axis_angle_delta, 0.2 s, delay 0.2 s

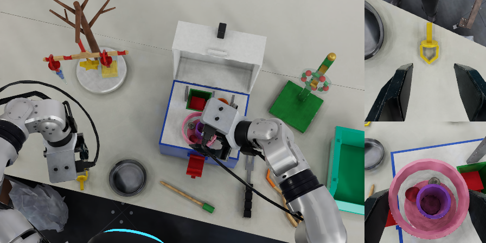R 328 -46 121, 15 75 -65, 98 -21 -2, 72. L 224 209 64, -28 -10 -95, -34 94 0, 43. Camera 74 -52 946, 30 6 -95, 18 -98 0

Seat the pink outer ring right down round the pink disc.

right position: 0.2 -0.1 -1.2; rotation: -0.67 -0.74 -0.02 1.4; gripper: 3.1
left rotation: 0.33 -0.77 0.55 0.1; gripper: 4.4
